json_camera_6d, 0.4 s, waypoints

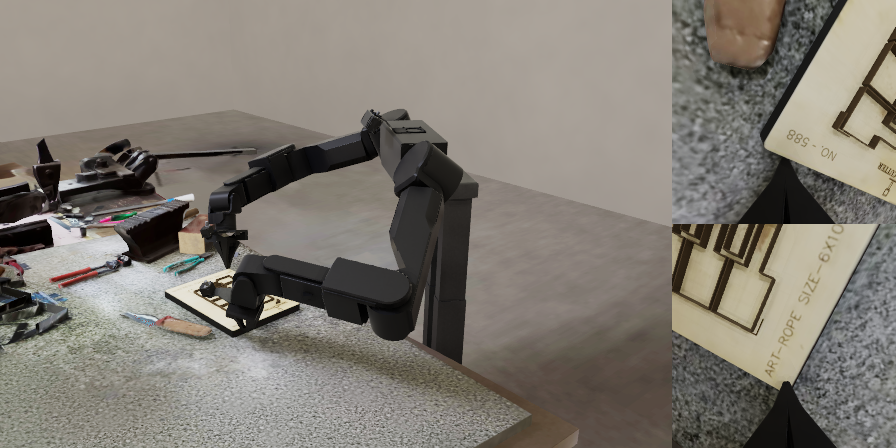R -290 108 1875, 6 100 -2, -92 6 39, 0. L -204 232 1563, -15 76 64, 22 -60 77, 0. Base. Camera 775, 0 -94 -34
{"right": {"position": [-0.290, 0.108, 1.875], "rotation": [-0.390, 0.002, -0.921, -0.919, 0.061, 0.389], "gripper": 0.000}, "left": {"position": [-0.204, 0.232, 1.563], "rotation": [-0.963, -0.258, 0.078, 0.224, -0.602, 0.767], "gripper": 0.000}, "base": [0.000, 0.000, 0.000]}

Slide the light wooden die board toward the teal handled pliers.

{"right": {"position": [-0.244, 0.106, 1.891], "rotation": [-0.332, -0.006, -0.943, -0.943, 0.035, 0.332], "gripper": 0.000}, "left": {"position": [-0.231, 0.228, 1.577], "rotation": [-0.957, -0.258, 0.130, 0.266, -0.610, 0.746], "gripper": 0.000}, "base": [0.000, 0.000, 0.003]}
